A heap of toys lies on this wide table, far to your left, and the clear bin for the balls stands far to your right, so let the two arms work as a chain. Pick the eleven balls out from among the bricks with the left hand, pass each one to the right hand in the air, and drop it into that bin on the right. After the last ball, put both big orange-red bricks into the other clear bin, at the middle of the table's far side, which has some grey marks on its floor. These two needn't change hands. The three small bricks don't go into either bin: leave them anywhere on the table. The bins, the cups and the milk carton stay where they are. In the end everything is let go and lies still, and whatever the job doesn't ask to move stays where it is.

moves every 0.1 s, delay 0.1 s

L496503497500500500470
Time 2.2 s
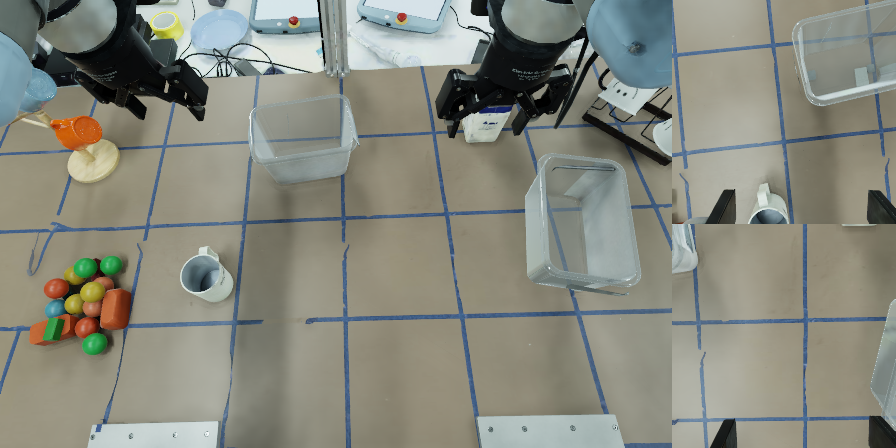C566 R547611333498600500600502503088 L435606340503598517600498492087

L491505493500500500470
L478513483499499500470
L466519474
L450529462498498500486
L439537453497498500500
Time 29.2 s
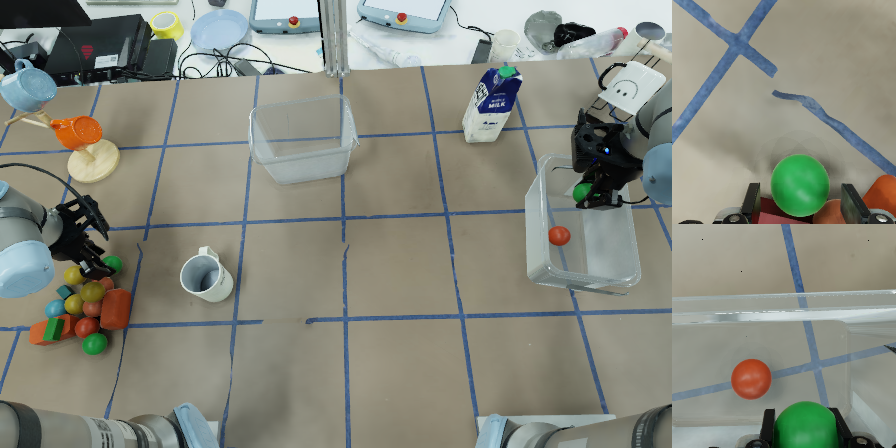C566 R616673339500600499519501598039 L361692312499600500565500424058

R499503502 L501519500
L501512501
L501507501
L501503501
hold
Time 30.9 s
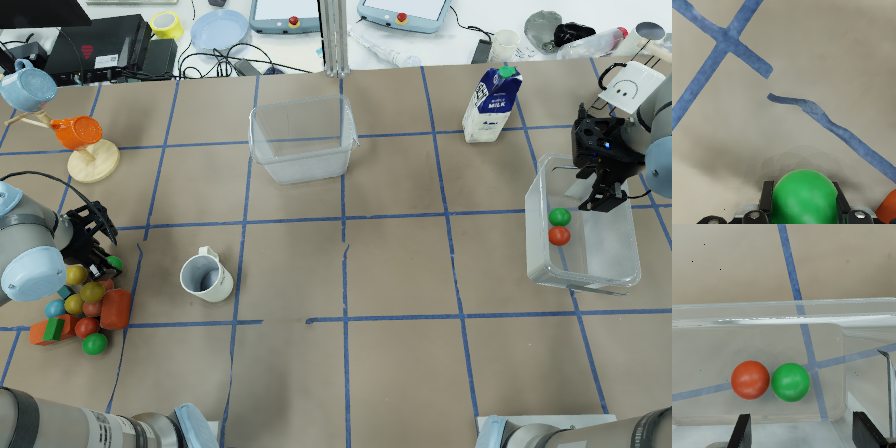C566 R613666339500600499519501598071 L361695312500600500564500423039

R427443480501498510500 L507423500499497496490
R412451476501497514500 L514406499497494493490
R401464473502496519500 L533401498495489488490
R394474471502495523500 L550400497493485484490
R390485469502495526500 L572412496491481480490
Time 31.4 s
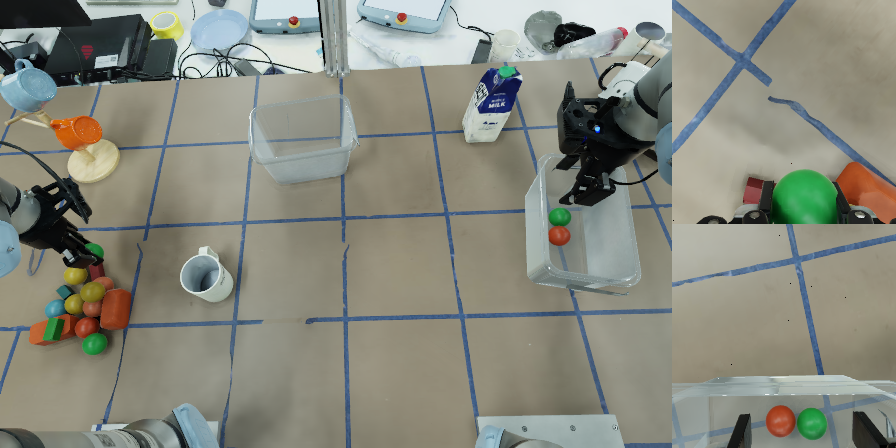C566 R589651333487599501516501599071 L366671312507600497568493427039

R388491469502494529500 L589424496490478477490
R387494469502494530500 L602442495488476475490
R387496468502493532500 L611455495488475473490
R387497468503493532500 L617469495487474472490
R387497468503493532500 L620479495486473471490
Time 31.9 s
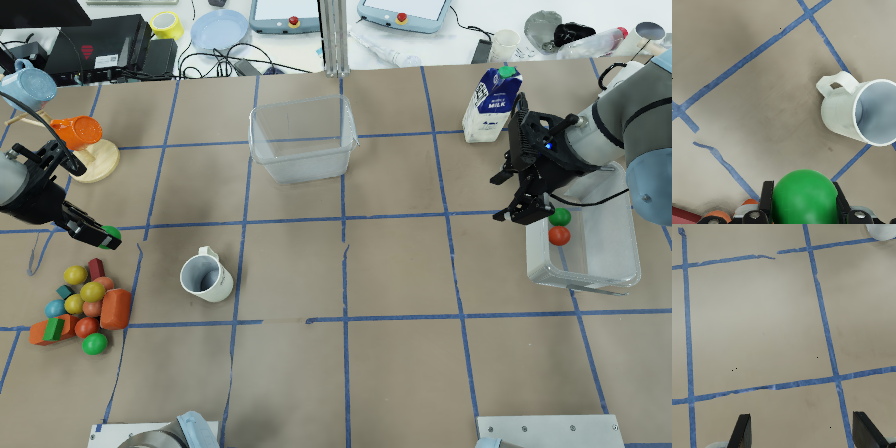C566 R555649324457590501508503600071 L394652311533594491578467447039

R387498469503493532500 L621487495486472470490
R387497470503494531500 L622492495486472470490
R387497472502494529500 L622495495486473471490
R387497474502494528500 L622496495487474472490
R389498478501495524500 L622496496488476474490
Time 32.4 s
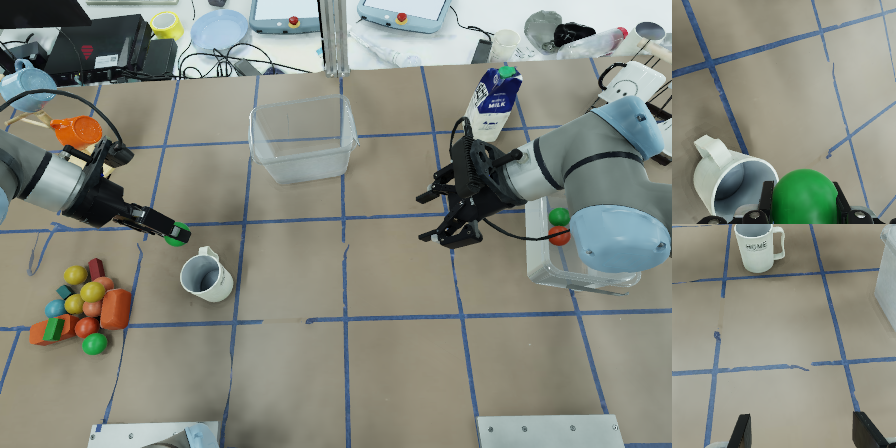C566 R521648315431572500501501600071 L431649310563578493575438477039

R390499481501495522500 L622496497489478475490
R400499486501497516500 L617497497490481479490
R410499489500498511500 L613497498491484481490
R425500492500499506500 L599497498494489487490
R436500493500499503500 L586498498496493491490
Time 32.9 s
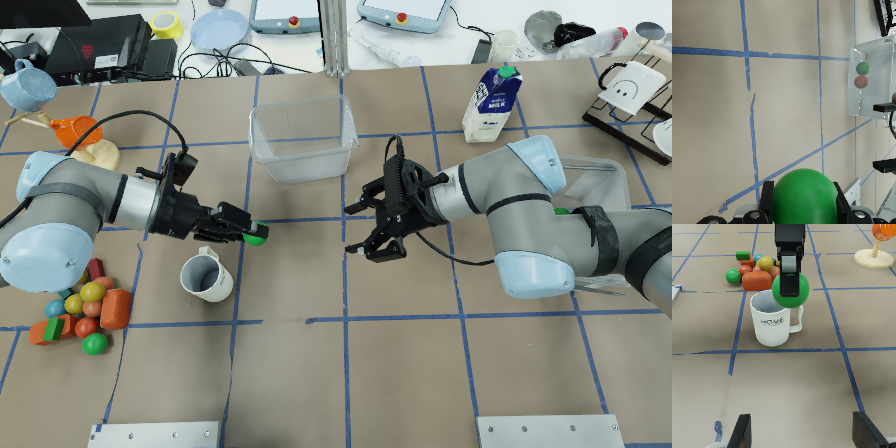C566 R491648311419559498497500600071 L467649310579561501561421498039

R451500496 L565499498498496495490
R463499497 L549499498499498497490
R476500498 L531499499
R486500499 L518499499
R492500500 L509500500
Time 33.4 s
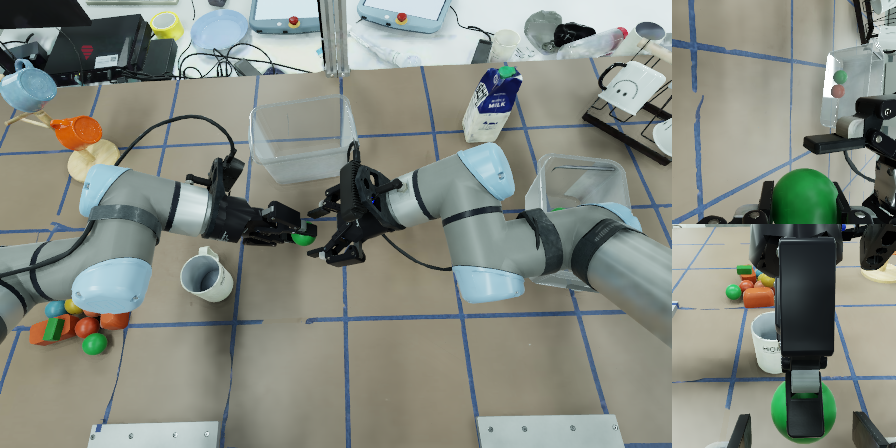C566 R479648310418558497497500600071 L483648310582558503558418502039

R496500500 L505500500
R498500500 L502500500
hold
hold
R500500500500500500460
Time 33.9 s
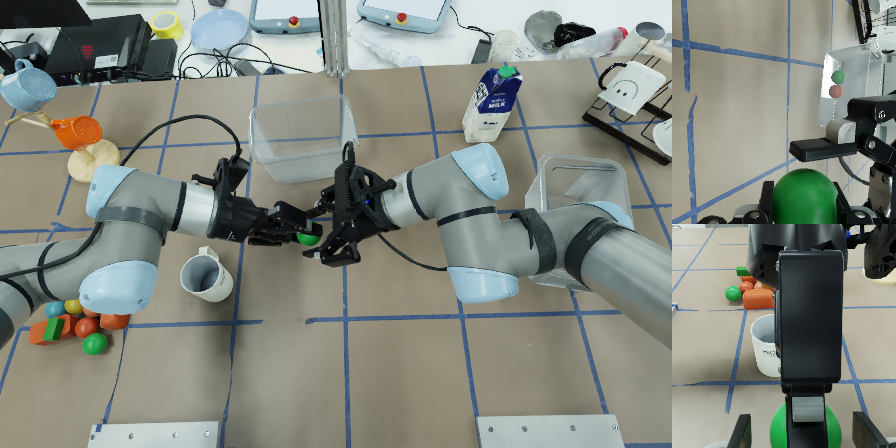C566 R478648310418558497497500600071 L484648310582557503557418502039

R500500500500500500460
R500500500500500500460
hold
R500500500500500500460
R500500500500500500460
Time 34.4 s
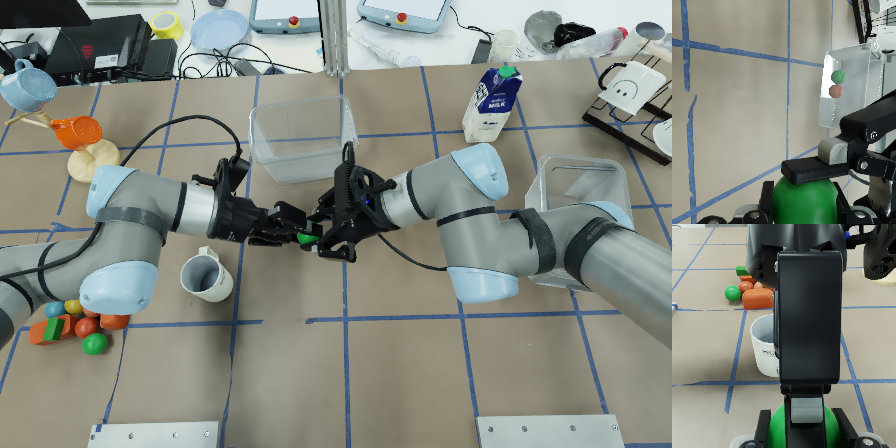C566 R478648311419558498497500600039 L484648310582557502557418502039

R499500498499500501461
R499500498499500501461
R499500498499500501461
R499500498
R499500498
R499500498 L499499501500500500519
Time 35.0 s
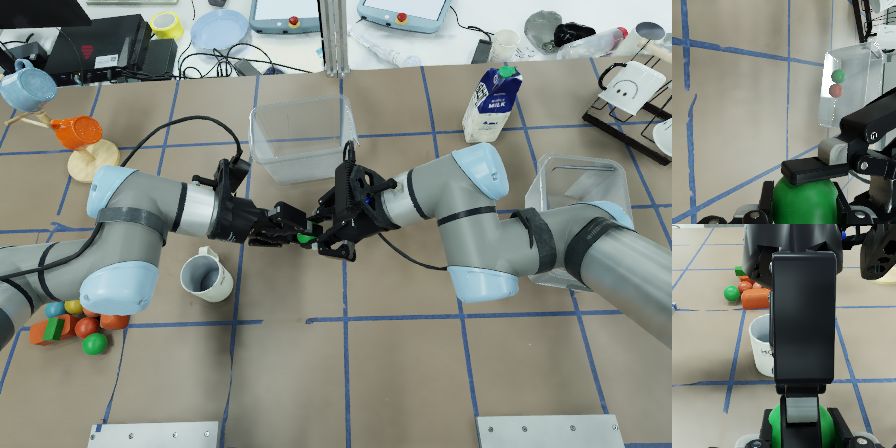C566 R478648311418558498497500600039 L484648310582557502557418502039

R499500498 L499499501500500500519
L495495501500500500519
R500500498 L491491501500500500519
R507500499 L479484499500500501514
R514500499 L469477497
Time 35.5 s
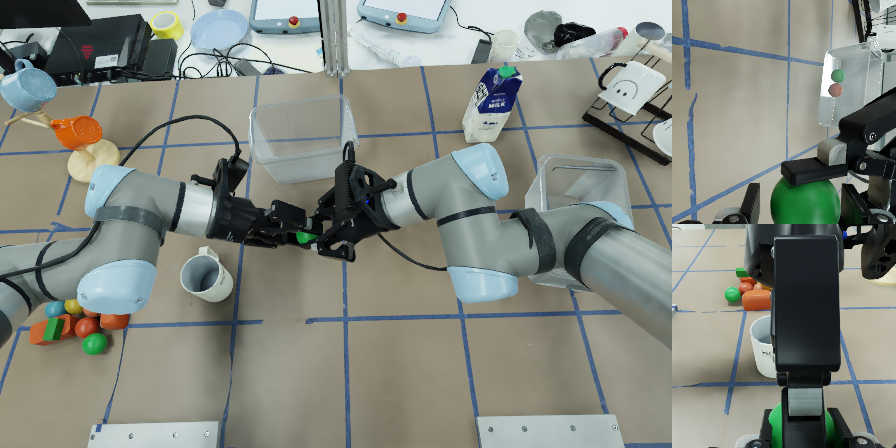C566 R478648310418557497497500600039 L483647310582557502557418502058

R534500501500500499490 L448481490500498505500
R551500502500500498490 L432485483499497508500
R574501505500501493490 L416494475498495513500
R592502508499502489490 L407501469497494517500
R605504510499503483490 L401506465496493521500
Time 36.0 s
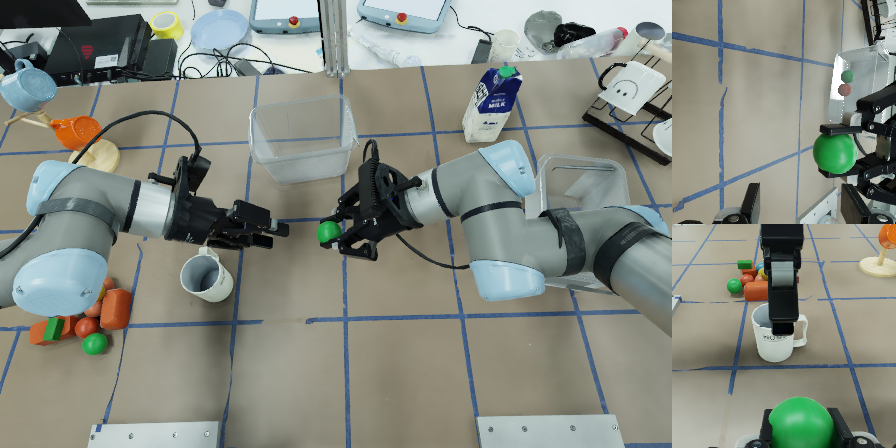C566 R492648311420560498497501600039 L464643306577564504563423505058

R612505511498504479490 L398510462495492523500
R616505513498505475490 L396512462494492526500
R618505513498506473490 L395513461494491527500
R619505514498506470490 L395514461494490529500
R620504514498507469490 L394516461494490530500
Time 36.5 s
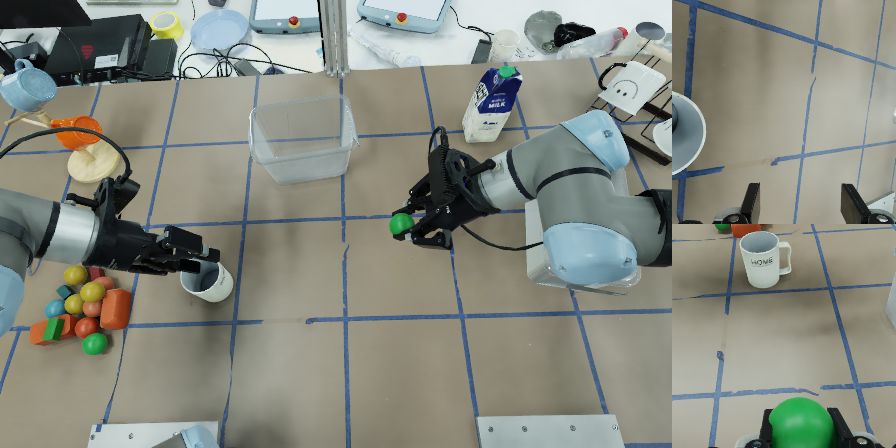C566 R526651316437577500503502600039 L434647295558581506580442515058

R620504514497507467490 L395519461493490530500
R621504515497507467490 L395522461493490530500
R621503515497507467490 L396526462494490529500
R621503515497507468490 L397530462494490529500
R621503515497506469490 L399536463494490527500
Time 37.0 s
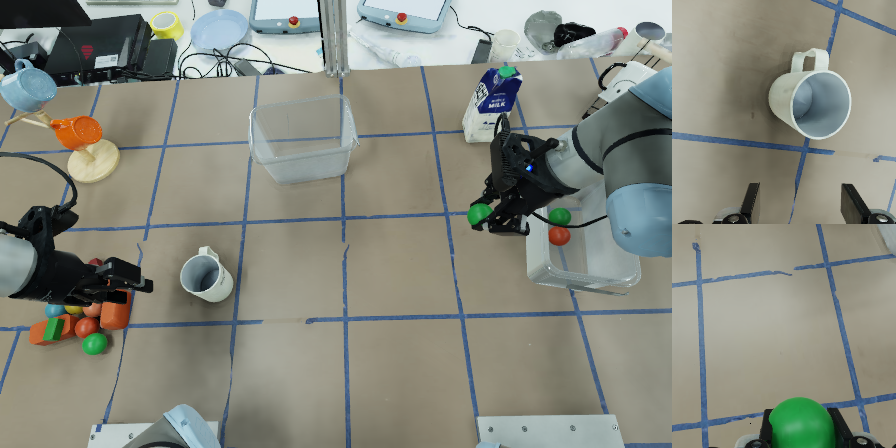C566 R562652320466594501511503599039 L402653283530595504592470526058

R621504515498506471490 L401541464495491526500
R616503515498505474490 L410545466495492522500
R611503515498505477490 L418547469496493519500
R597502513499504483490 L432545474497495515500
R584502511499503487490 L444542478497496511500
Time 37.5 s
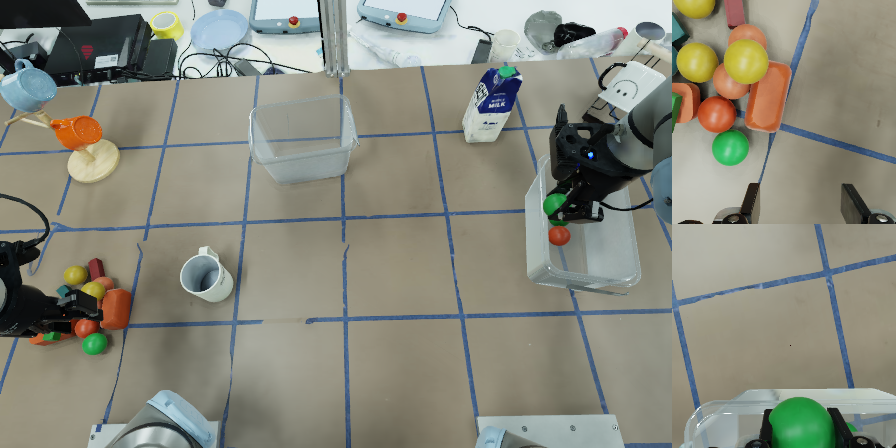C566 R596654325493600500517501599039 L375667274506600501593494535058

R564501508499502492490 L459533484498497507500
R547501506500501495490 L470525488499498504500
R530500504 L481516492
R518500503 L489510495
R510500502 L494505497
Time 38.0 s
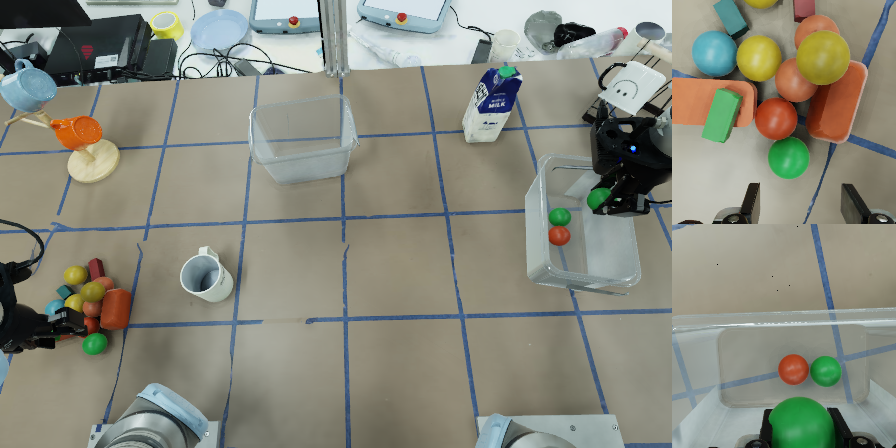C566 R612654327500600500519500598039 L365675270500600500593500537058

R506499501 L497503498
R503499501 L498501499
hold
hold
hold
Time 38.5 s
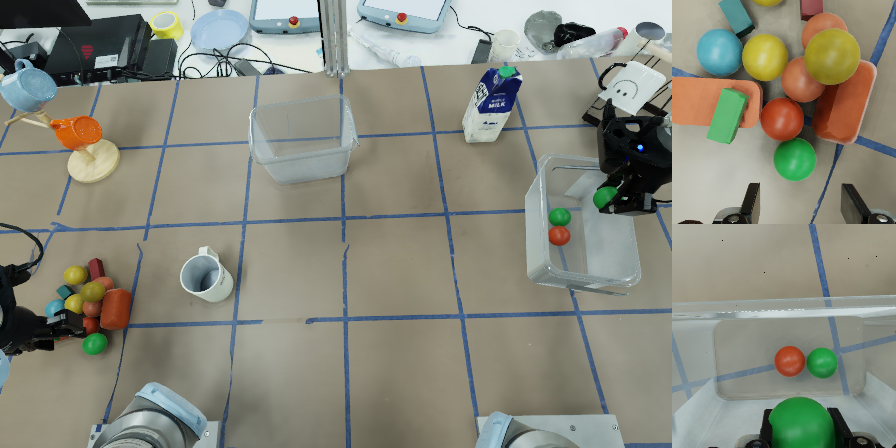C566 R613654328500600500519500598039 L364676269500600500593500537058

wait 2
R498503498 L500505500
R498506496 L500511500500499500500
R498514491 L500524500500496500500
R497521486 L500535500500493500500
R496530480 L500538500500493500500
R496537476 L501538500500494500500
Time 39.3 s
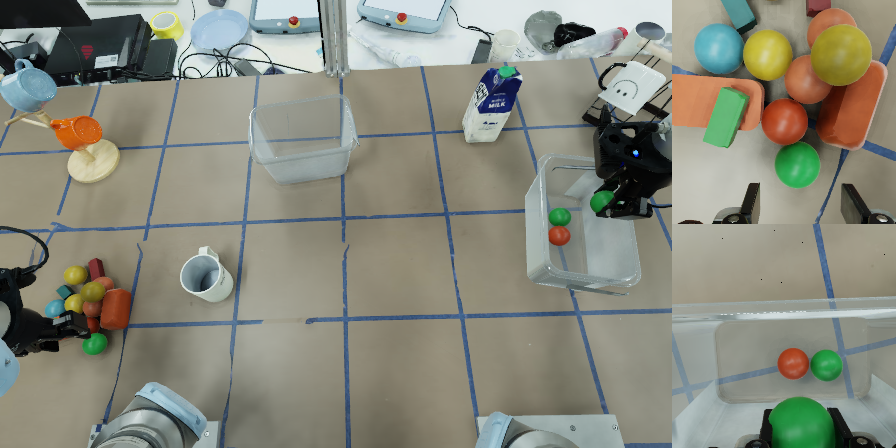C566 R613658325500600500519500598039 L364682269500600500591500541058

R495540474 L501534500500496500500
R495541474 L501531500
R496537476 L501530500
R496532479 L501529500
R497524484 L501525500
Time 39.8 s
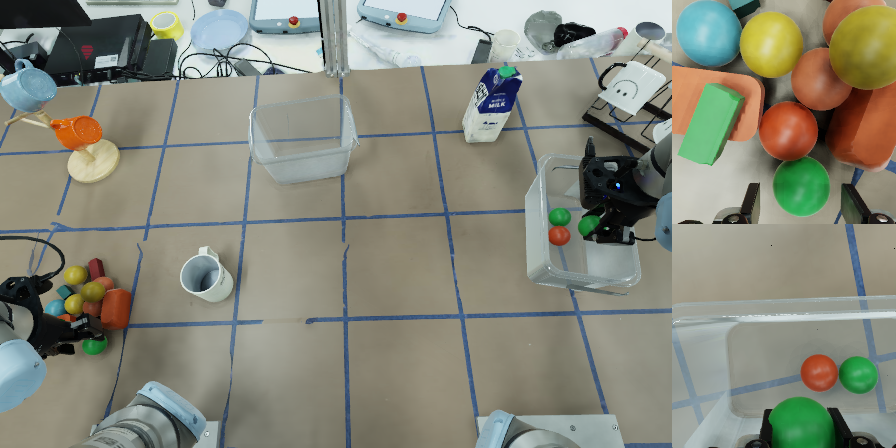C566 R611669318500600500519500598039 L364692269500600500590500544058

R498518488 L501522500
R499511492 L501515500
R499507495 L501510500
R500504497 L501506500
R500502498 L501503500
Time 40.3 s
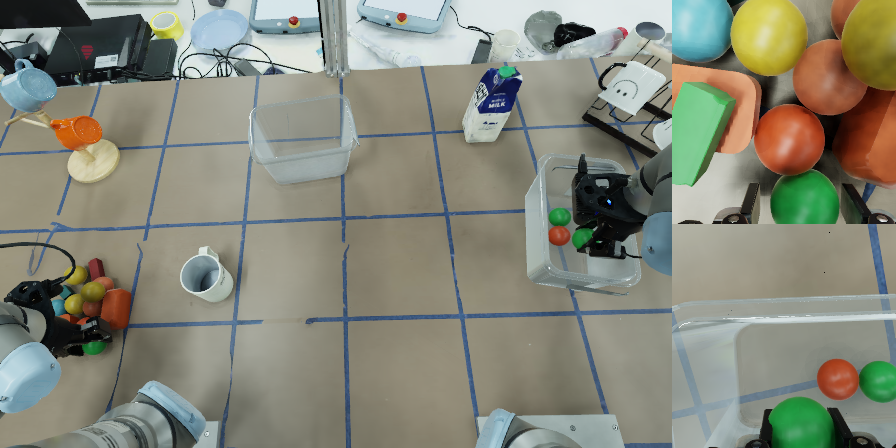C566 R611673315500600500519500598039 L364697269500600500590500544058

hold
hold
hold
R500500500500500500532 L501500501500500500460
R500500500500500500532 L500500501500500500460
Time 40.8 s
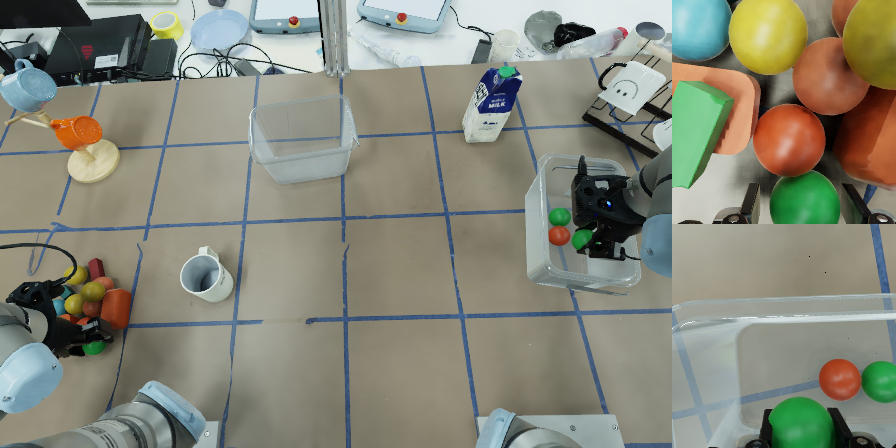C566 R611674315500600500519500598039 L364697269500600500590500544058

R500495500500500500532 L500499501500500500460
R499490500500500500532
R495476500500500500529 L500493500500500500460
R491462500500500500513 L500487500500500500461
R476450500500500501500 L499468500500500500461
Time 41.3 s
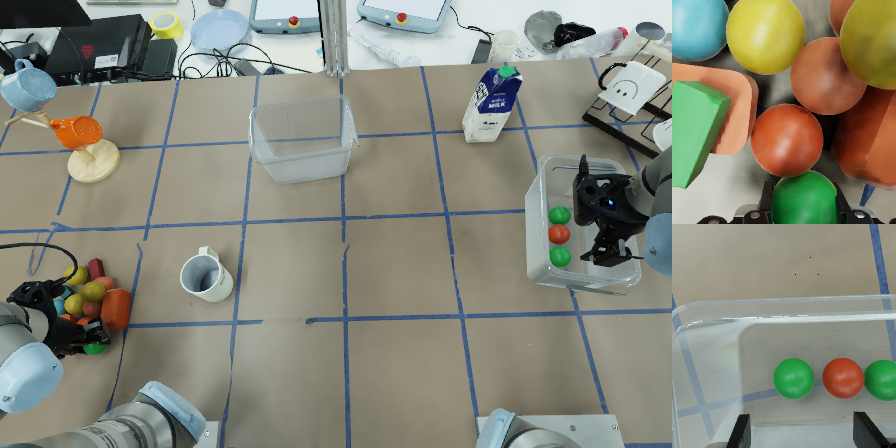C566 R610670315500600500519500598071 L364696269500600500590500544039

R461442499500499502500 L499451500500500500461
R442444499500498507500 L505429502501502497490
R426449498501497511500 L510413504501503494490
R414459497501497516500 L526405510503505490490
R406468497502496520500 L539403515503506486490
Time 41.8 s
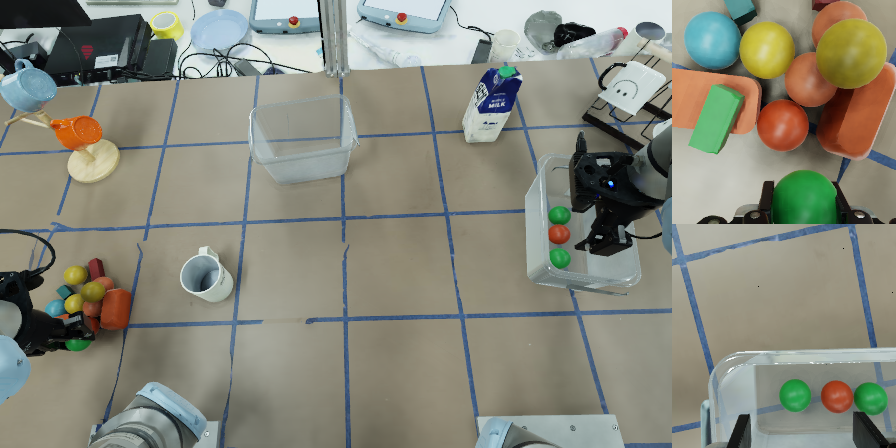C566 R595655315494600500517501599071 L365678270503600500590497542039

R401477497502495523500 L559413523505507482490
R398484497502495526500 L574423529505508480490
R397490496502494528500 L587439535506509477490
R396493496502494529500 L595452538506510475490
R396496495502494530500 L601466541506511474490
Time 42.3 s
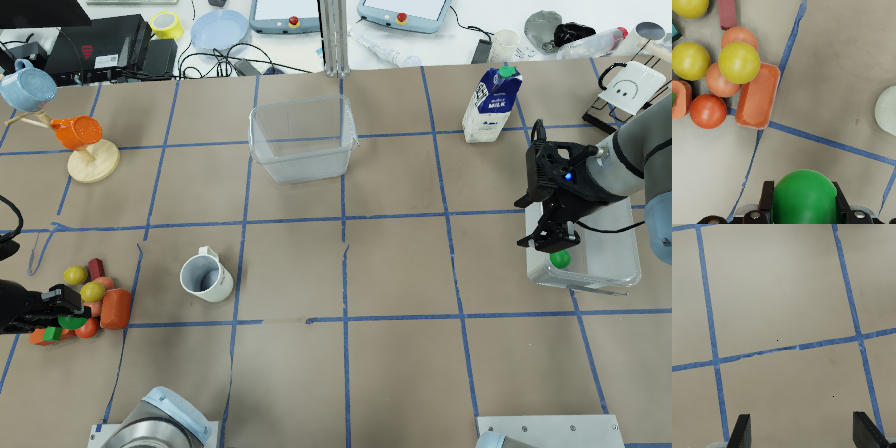C566 R565649314468595502511502599071 L385655279523597504591477534039

R395497495502494531500 L605476542506511472490
R395498495502494531500 L607485543507512472490
R396498496502493530500 L608491543507512471490
R396498496502494529500 L608494543507511472490
R396498496502494528500 L608496543506511472490
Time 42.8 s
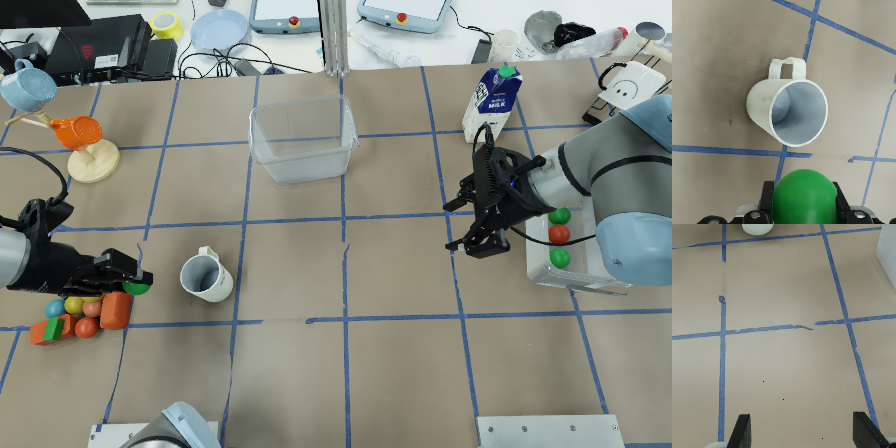C566 R533649312440580501504502600071 L417650292551586506583449521039

R396498495502494526500 L608497543506511473490
R397498495501495525500 L608497542506511474490
R401498495501495521500 L609498538506510476490
R405499495501496517500 L611498534505509478490
R416499495500497511500 L607498527504507481490
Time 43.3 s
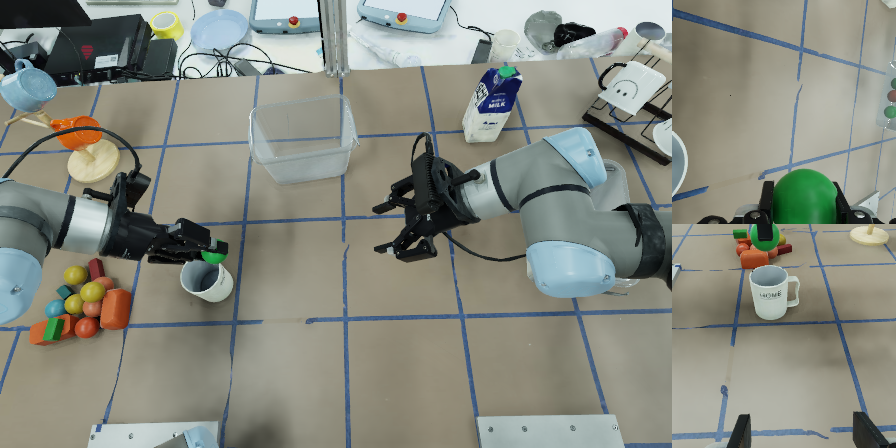C566 R503648312422562499498500600071 L449649305573569505568427508039

R425500495500498507500 L603498520504506484490
R438500496500499504500 L590499513502504489490
R447499497 L578499507501503493490
R459499498 L560500502501502496490
R469500499 L544500501
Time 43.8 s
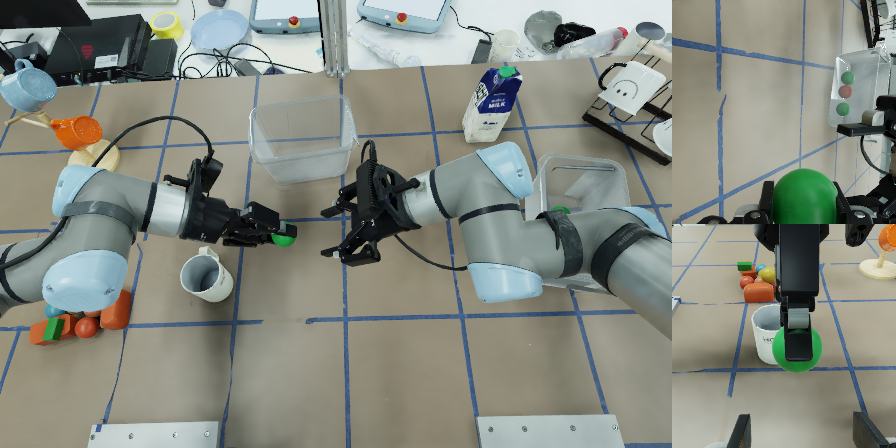C566 R483648310418557498497500600071 L477648310581559503559419503039

R480500500 L528500500
R488500500 L516500500
R493500500 L509500500
R496500501 L504501500
R498501501 L502501499
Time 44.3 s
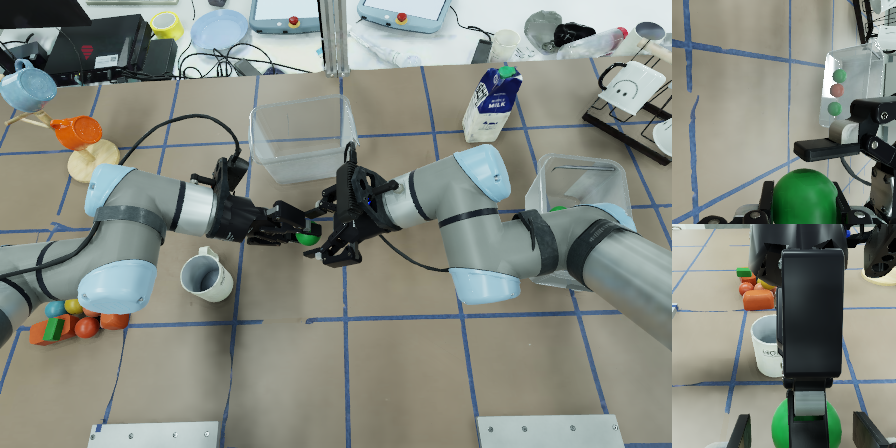C566 R478648310418557498497500600071 L484648310582558503558418502039

hold
hold
hold
R500500500500500500460
R500500500500500500460
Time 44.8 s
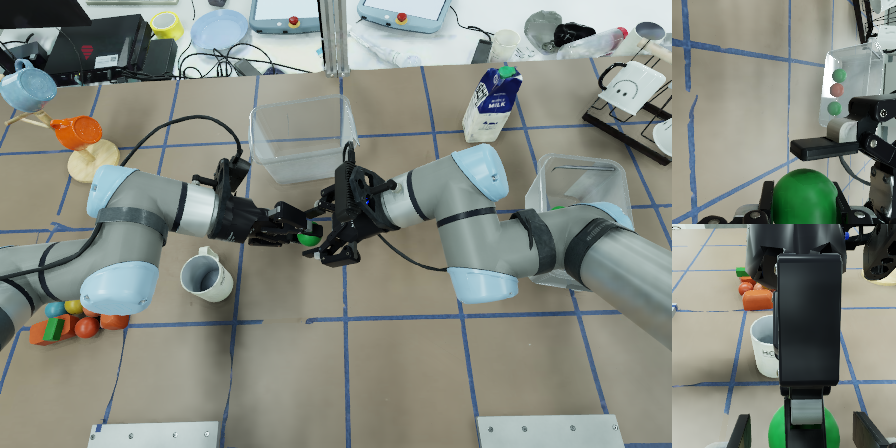C566 R478648310418557498497500600071 L484649310582558503558418502039

R500500500500500500460
hold
R500500500500500500460
R500500500500500500460
R499500499499500500461
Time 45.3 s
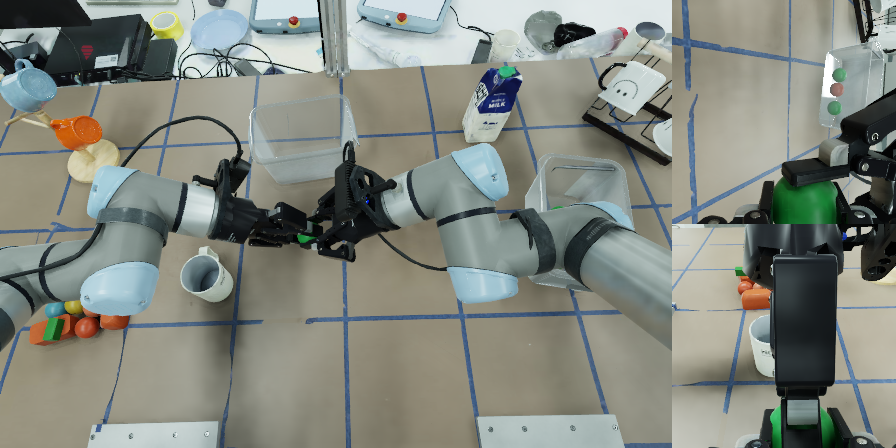C566 R478648310418558498497500600039 L484649310582558502558418502039

R499500499499500500461
R499500499499500500461
R499500499
R500500499 L499499501500500500519
L499499501500500500519
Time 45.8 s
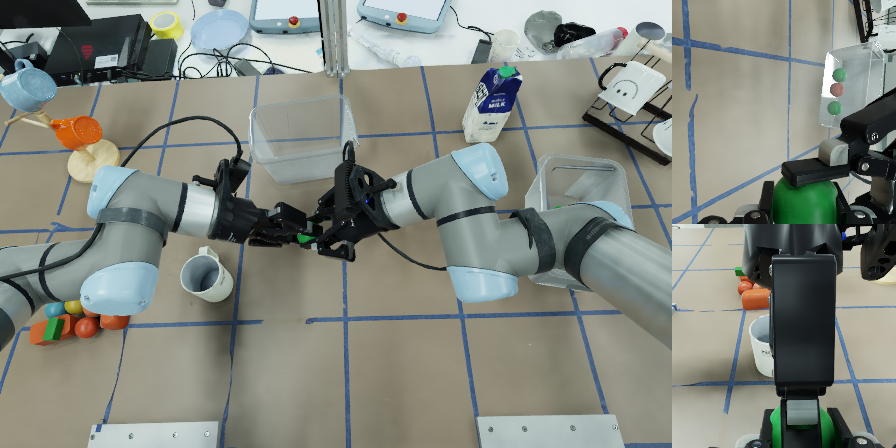C566 R478648310418558498497500600039 L484649310582558502558418502039

L495494501500500500519
R500499499 L490489501500500500519
R507499499 L475482501500500501514
R513499500 L461477500501501501500
R533499501 L437482499502504505500
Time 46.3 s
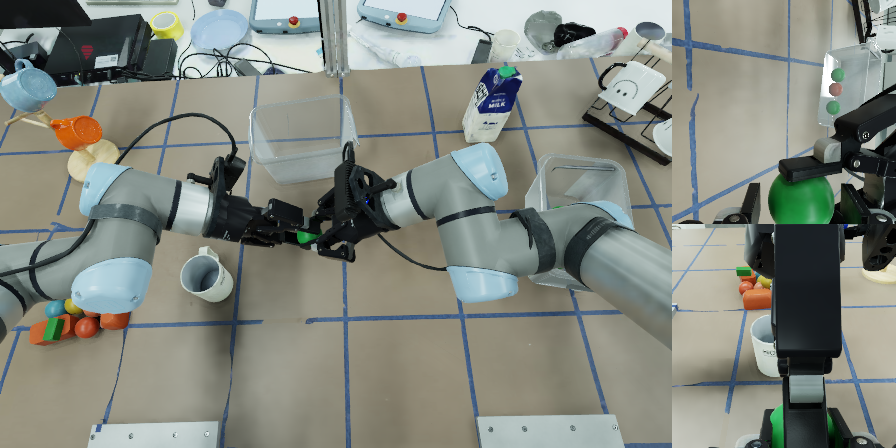C566 R478648310418558497497500600039 L481646310582558502558418502058

R551501502500500498490 L417487498504507509500
R574502505500501494490 L400496497506511513500
R592503507499502489490 L390502496507514517500
R605505509499504483490 L384506496508517520500
R612506510498504479490 L381508495509520522500
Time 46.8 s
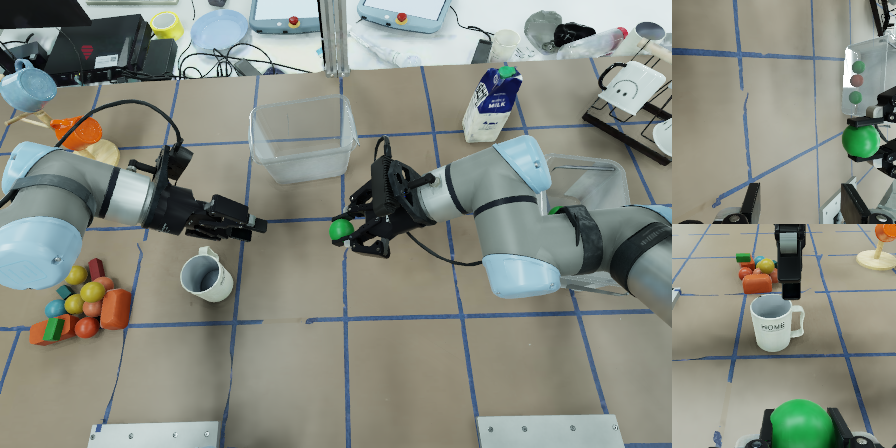C566 R498649312422562498498501600039 L453644310574567498567426492058

R616505512498505475490 L379510495509521524500
R618505513498506472490 L378511496510523525500
R619505513497506470490 L378512496510523527500
R620505514497507468490 L378513496511524528500
R621505514497507468490 L378516497511524528500
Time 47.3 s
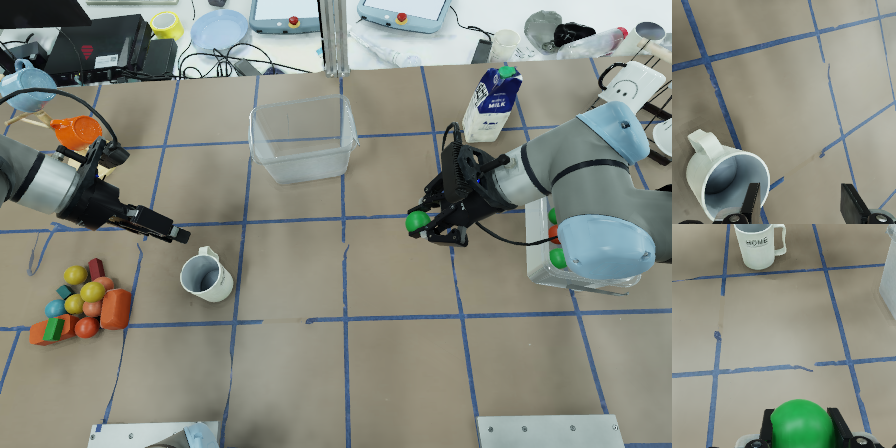C566 R533651317442581501504503600039 L417648308553585492579448468058

R621505514497507467490 L378519497511524528500
R621505515497507467490 L379524498511523528500
R621504515497507468490 L379527498510522527500
R621504515497506469490 L382534498510521526500
R621504515497506471490 L384539497509520524500
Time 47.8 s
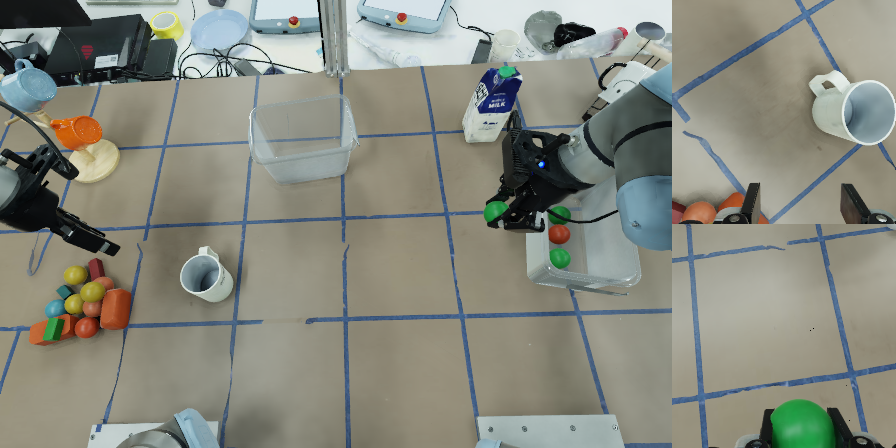C566 R569653321472596501512503599039 L381654308524597494579476444058

R616504515498505474490 L392545497508518521500
R611504514498505477490 L399549497507516519500
R597503512499504483490 L414548497505512515500
R584503510499503487490 L428546497504509511500
R564502508500502492490 L447537497502506507500
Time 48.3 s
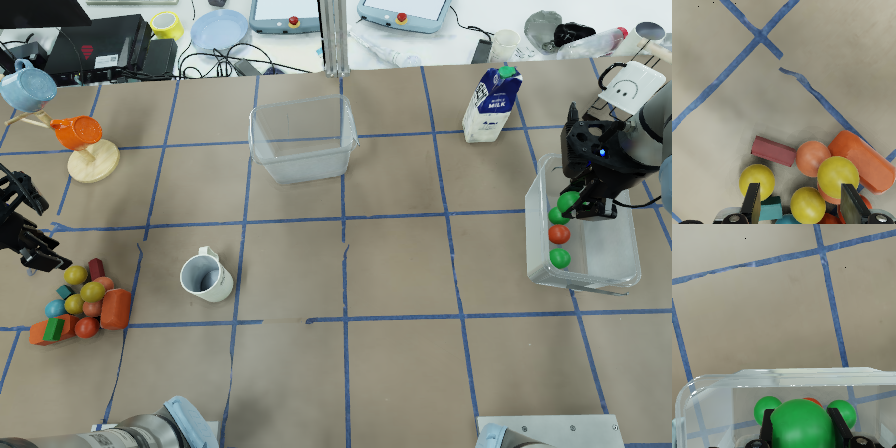C566 R601654326496600500518501598039 L351668307504600499571497430058

R547502506500501495490 L461529497501503504500
R530501504 L476519498
R518501502 L486512498
R510500501 L493507499
R506500501 L496504499
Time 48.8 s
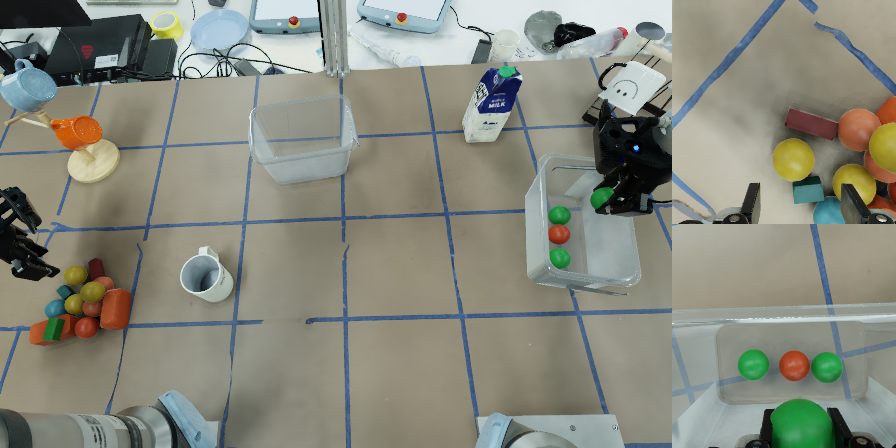C566 R612654327500600500518500598039 L342675307500600500569500428058

R503500501 L498502499
R502500501
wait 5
R500503500 L500505500
R500505500 L500511500
R500513500 L500524501
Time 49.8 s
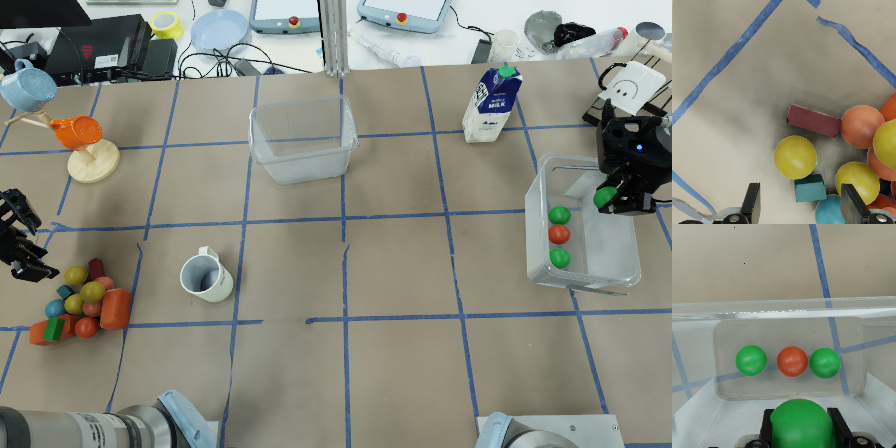C566 R613654328501600500518500598039 L341676306500600500569500428058

R500521499 L500535501
R499531499 L500538501
R499538499 L501538500
R499541499 L501535500
R499542499 L501532500
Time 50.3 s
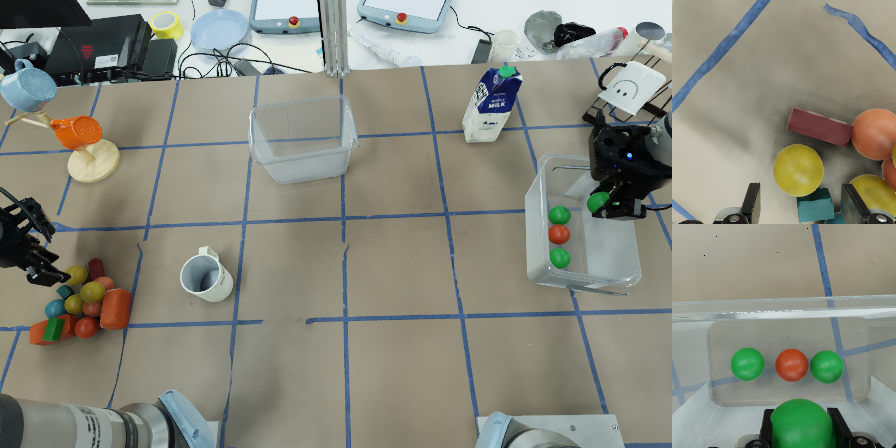C566 R613662328501600500519500598039 L341686307500600500570500428058

R499537498 L501530500
R499533498 L501529500
R499525498 L501526501
R499519499 L500523501
R499513499 L500516501
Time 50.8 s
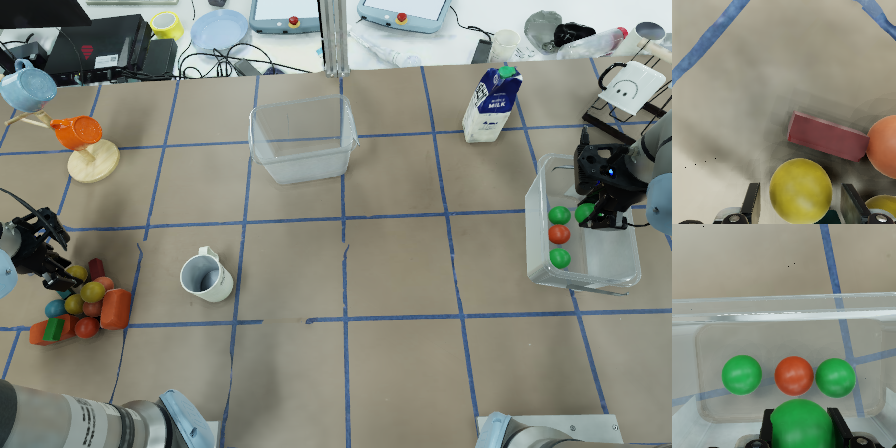C566 R613672328501600500519500598039 L341695306500600500570500428058

R499508499 L501510501
R499505499 L501505501
R499503499 L501503500
R499502499
R499501499
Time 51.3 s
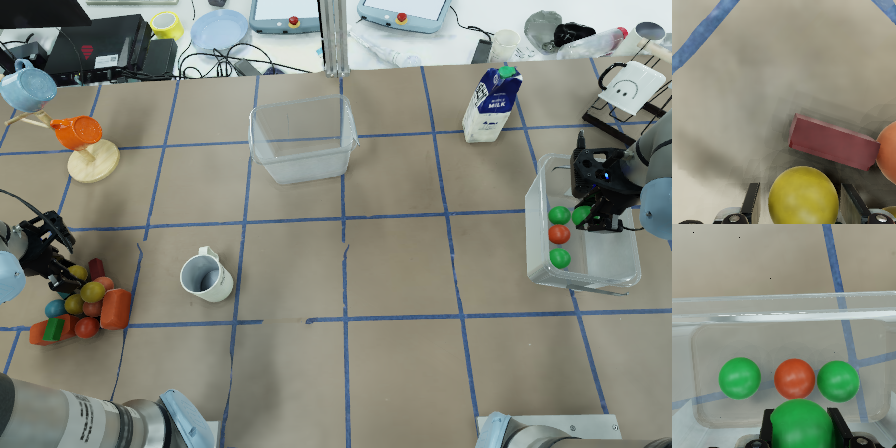C566 R613673328500600500519500598039 L341697306500600500570500428058

hold
hold
hold
R500499500500500500532 L500499501500500500460
R500499500500500500532 L500499501500500500460
R500495500500500500532 L500499501500500500460
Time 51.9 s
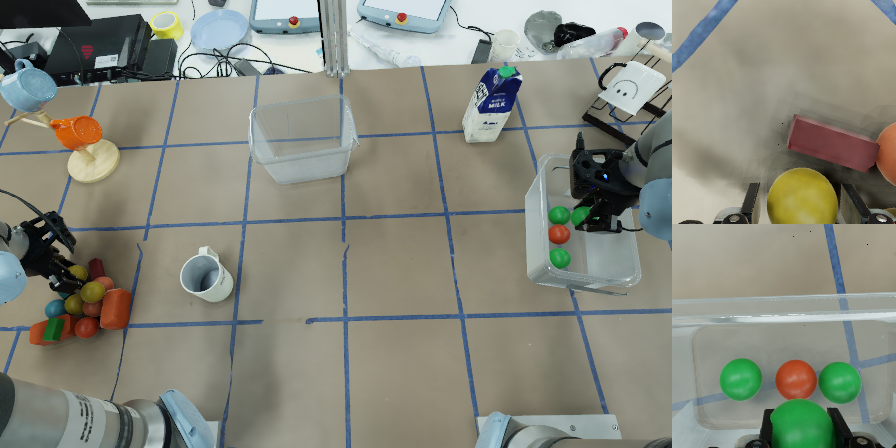C566 R613674327500600500519500598039 L341697306500600500569500428057

R500490500500500500532
R496477500500500500529 L499493501500500500460
R493465500500500500513 L499487500500500500461
R480453498 L500468500500500501461
R467444496500500501500 L500450500500500501461
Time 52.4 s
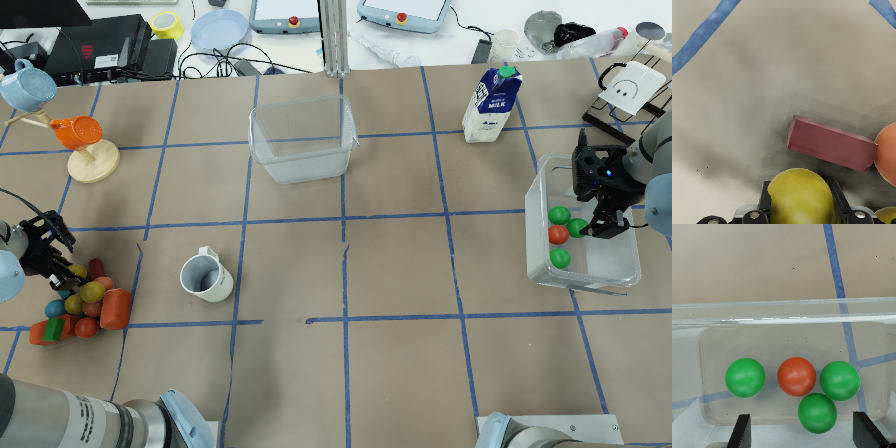C566 R612668327500600499519501598071 L341695307500600499569499428039

R449444493501499505500 L505428500499498498490
R434448490501498509500 L511412500498496495490
R422457489502497514500 L528405500497492491490
R414466487502496517500 L543403500495490488490
R408475487502496521500 L564412499494487485490
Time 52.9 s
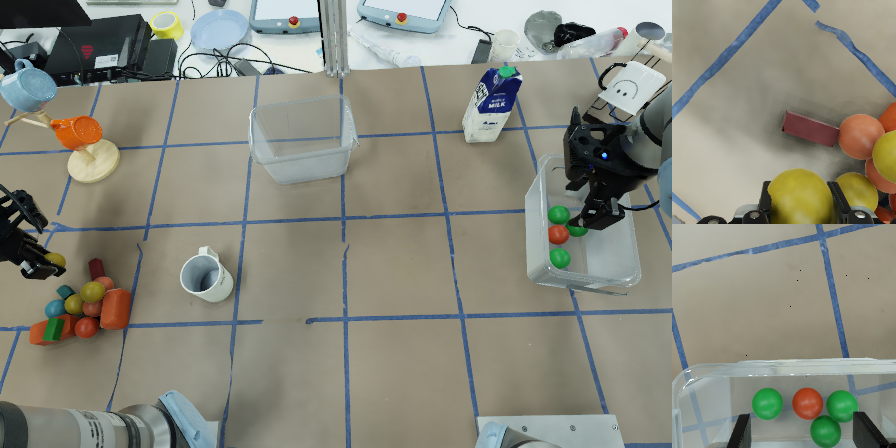C566 R594654324492600500517501599071 L345672307505600498572495431039

R405482486502495523500 L579423499493485483490
R403488486502495525500 L594439499492483481490
R402493485502495526500 L603452500491482479490
R402495485503494527500 L610467500491481478490
R402496485503494528500 L613477500490480477490
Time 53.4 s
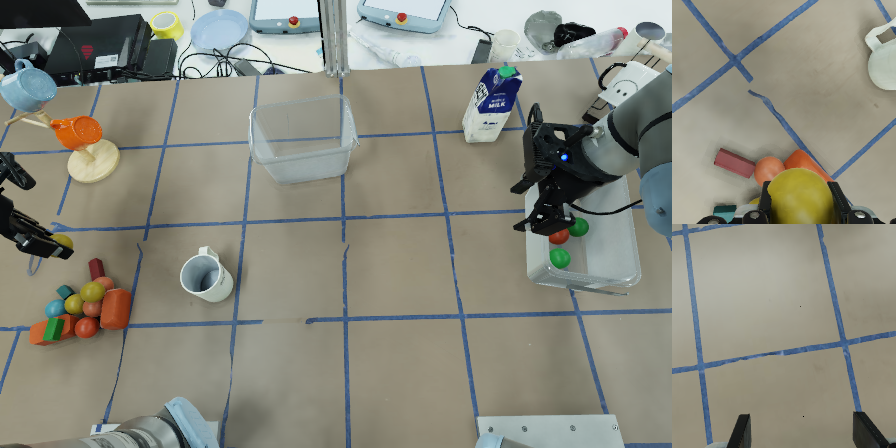C566 R565649320467594501511503599071 L371653307525596493580475445039

R402497485503494529500 L615486501490479476490
R402497485503494529500 L616491501489479475490
R402497485503494528500 L617495500489479475490
R402497485502494528500 L617497500489479475490
R402497486502495526500 L617498500489479475490
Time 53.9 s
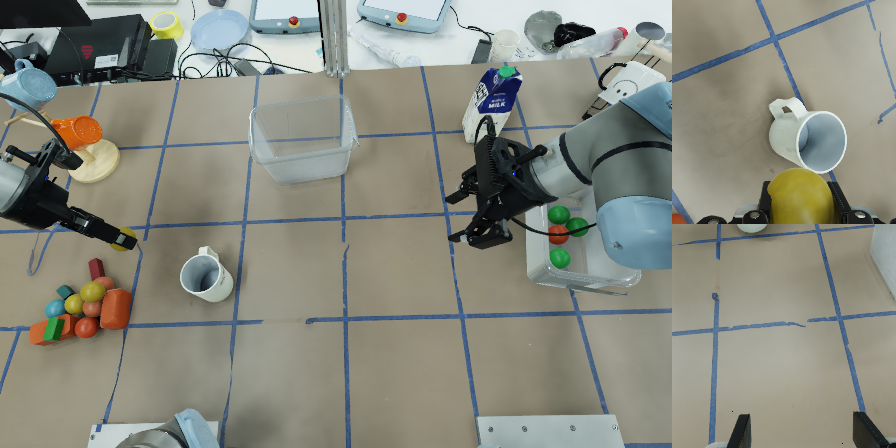C566 R535649315441581501504502600071 L406649308551586492580450467039

R402498487502495525500 L617498500489480476490
R402498488502495523500 L617498501490481477490
R403498489502495521500 L617498501491481478490
R408498491501496517500 L616498501491483480490
R413498493501497514500 L616498501492484481490
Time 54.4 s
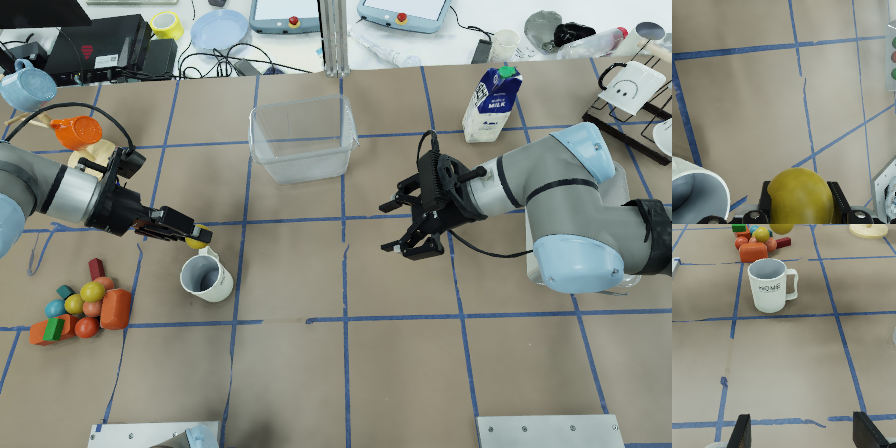C566 R506648312423564499498500600071 L442649309571570496569429489039

R424499495500498509500 L611499500493487484490
R433499496500499506500 L606499500494489486490
R444500497500499503500 L592499499496492490490
R452499498 L579500499497495493490
R463499499 L560500498498498496490
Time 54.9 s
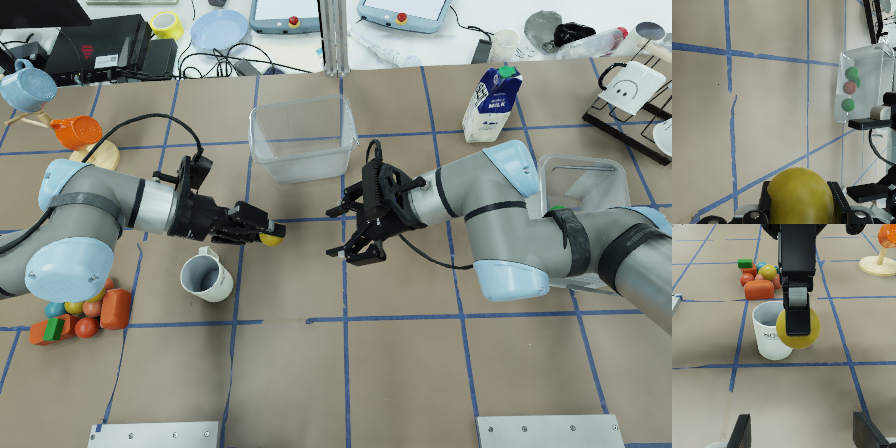C566 R485648310419558497497501600071 L473648310581559502559419501039

R472499500 L544500498
R482499500 L528500499
R489499501 L516501499
R494499501 L509501499
R497499501 L504501499
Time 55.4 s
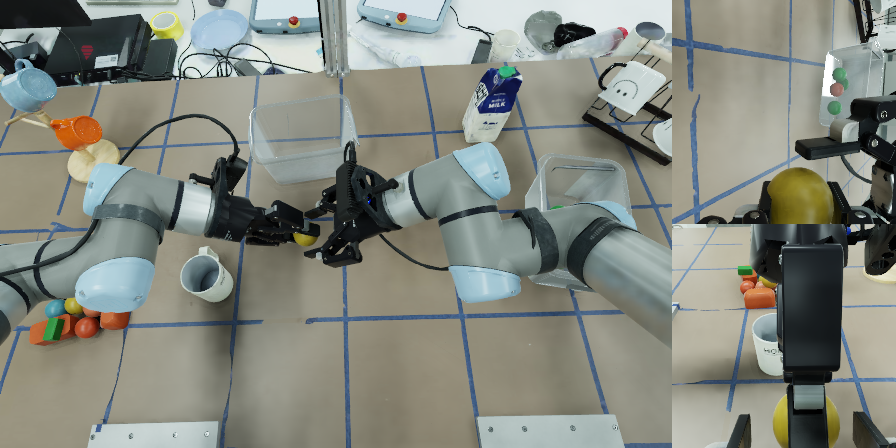C566 R478648310418558497496500600071 L484648310582558502558418502039

L502501499
hold
hold
hold
R500502502500500500460
